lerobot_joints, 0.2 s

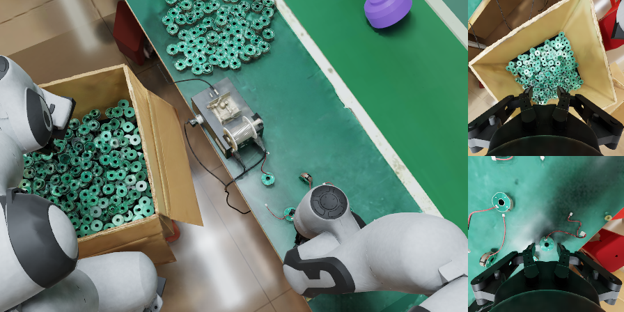R joints 30 5 10 -166 -2 171 93, 256 -84 31, -1 0 -100, -99 11 1, 50. L joints 25 -12 13 -155 4 143 77, 318 555 155, 0 0 -100, -100 -4 0, 55. Camera 31 42 1192, 31 8 -95, 24 -97 0
{"right_j1.pos": 30.3, "right_j2.pos": 5.2, "right_j3.pos": 10.3, "right_j4.pos": -165.7, "right_j5.pos": -1.7, "right_j6.pos": 170.5, "right_j7.pos": 93.2, "right_grip.pos": 59, "left_j1.pos": 25.4, "left_j2.pos": -11.8, "left_j3.pos": 12.9, "left_j4.pos": -154.5, "left_j5.pos": 4.1, "left_j6.pos": 142.7, "left_j7.pos": 77.4, "left_grip.pos": 64}

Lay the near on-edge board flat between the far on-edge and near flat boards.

{"right_j1.pos": 28.5, "right_j2.pos": -2.1, "right_j3.pos": 10.1, "right_j4.pos": -161.9, "right_j5.pos": 1.2, "right_j6.pos": 159.7, "right_j7.pos": 93.4, "right_grip.pos": 52, "left_j1.pos": 25.4, "left_j2.pos": -11.8, "left_j3.pos": 12.9, "left_j4.pos": -154.5, "left_j5.pos": 4.1, "left_j6.pos": 142.7, "left_j7.pos": 77.4, "left_grip.pos": 65}
